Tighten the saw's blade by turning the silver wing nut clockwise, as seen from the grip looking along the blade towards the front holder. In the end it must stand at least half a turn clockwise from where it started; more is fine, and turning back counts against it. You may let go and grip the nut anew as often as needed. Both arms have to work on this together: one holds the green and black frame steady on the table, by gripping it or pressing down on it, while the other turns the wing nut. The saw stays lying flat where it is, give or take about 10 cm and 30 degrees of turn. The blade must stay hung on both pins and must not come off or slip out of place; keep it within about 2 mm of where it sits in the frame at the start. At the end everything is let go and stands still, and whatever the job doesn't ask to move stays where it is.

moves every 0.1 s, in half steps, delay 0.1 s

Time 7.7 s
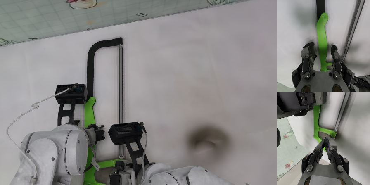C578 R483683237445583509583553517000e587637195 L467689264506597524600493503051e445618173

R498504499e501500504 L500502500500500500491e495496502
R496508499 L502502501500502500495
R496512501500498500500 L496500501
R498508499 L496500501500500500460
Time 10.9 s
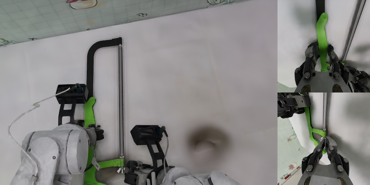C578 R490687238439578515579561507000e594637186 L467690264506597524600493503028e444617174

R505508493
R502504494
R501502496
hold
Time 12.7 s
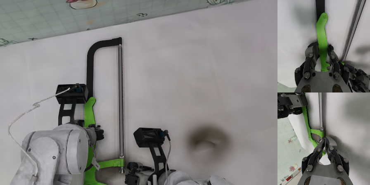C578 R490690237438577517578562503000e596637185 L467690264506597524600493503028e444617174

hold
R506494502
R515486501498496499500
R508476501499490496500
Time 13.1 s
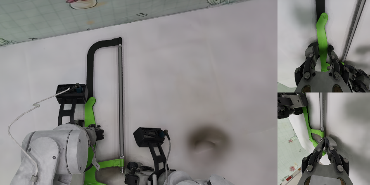C578 R490689237438577516578562504000e596638186 L467690264506597524600493503028e444617174

R497466503503488492500e487502519
R475470506503486491500e464498523
R457482501501486492500
R454496503503486492500
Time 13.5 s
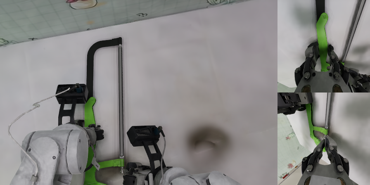C578 R488685237442581511581557511000e593638190 L467690264506597524600493503028e444617174

R457504501503486492500
R472512501502492494500
R486514503e479496499
R508512503e498498489
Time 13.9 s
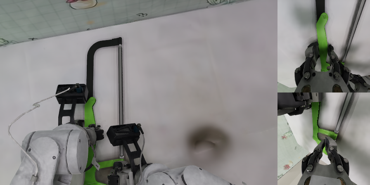C578 R482686237445583508583553518000e587637196 L467690264506597524600493503028e444617174

R522506499
R528502499
R525500501
R523502502497502501500
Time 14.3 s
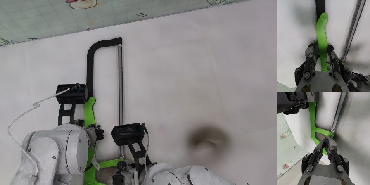C578 R485686237445583508583553518000e588637193 L467690264506597524600493503028e444617174

R519502500499506504500e508498471
R511502500e507500481 Le500500500
R510502495497506503500
R513500500499506504500
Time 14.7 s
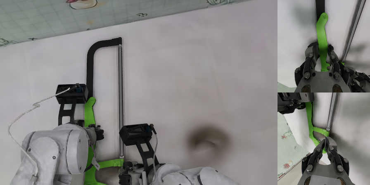C578 R488687237443582509582555515000e591638190 L467690264506597524600493503028e444617174

R510502502e510500491 Le500500500
R509506499499508504500
R506504500499506504500e513502494 Le500500500
R508508496498508506500
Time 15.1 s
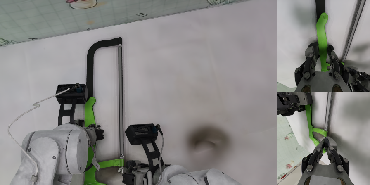C578 R489687237442580511581557511000e592637188 L467690264506597524600493503028e444617174

R506504502501506504500
R503504497
hold
hold
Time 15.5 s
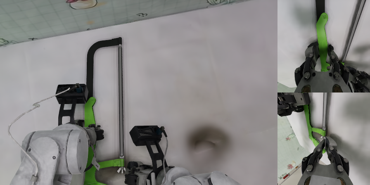C578 R490687237440579513580559509000e594637186 L467690264506597524600493503028e444617174

hold
R502496501
R506492502
R514484503502498501500 L500498500500500500514
R521480501 L500496500500500500510
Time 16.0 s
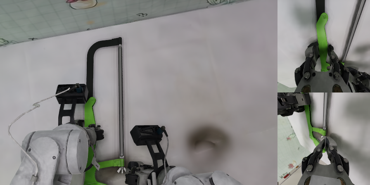C578 R491686237440579513580560509000e595637186 L467690264506597524600493503028e444617173

R525470501504494499514e517500487 L500490500501500498513
R528462499508490501512e520500486 L500484500501502496506
R529454502511486504525 L497466503502504488514e474480495
R533452501514482503517 L495454502502506482511e469474493
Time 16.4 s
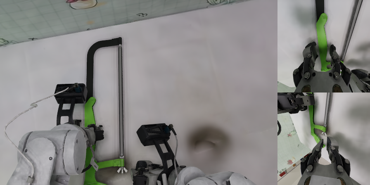C578 R496679237439578512579560516014e599638185 L468687264510597524599490502044e443616173

R531456503514484503522 L474440514507508481511
R524458504514484503514e528500504 L467436516506508477506
R516474502510490502513e513500498 L465456515504504484500
R508488501504498501506 L473478511503500492500
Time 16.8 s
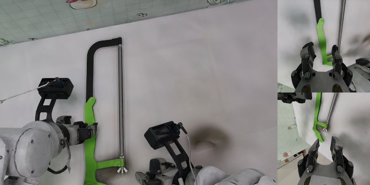C578 R501671238436576512575559530039e605638187 L464677265526593525597475496056e437611172

R505498498 L485490505
R504496499502498501500 L485490505501500496500e483480505
R504496499 L487490506502502494500e483478507
R504496499500496500500 L483492505
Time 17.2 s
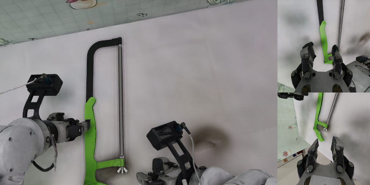C578 R502669238435575513574559532043e606638187 L461674267530592526595470495056e435609172

R503498499 L490494505501502498500
R501498503 L495496502
L497498501
hold
